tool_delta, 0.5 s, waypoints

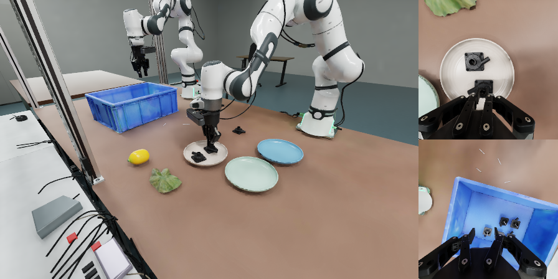R -433 215 1237, 2 100 1, -35 1 -94, 55. L 5 436 727, -1 100 0, -51 -1 86, 18. Camera 479, 0 49 87, 100 0 0

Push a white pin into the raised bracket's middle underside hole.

R575490515499498486494 L495498461501498500482
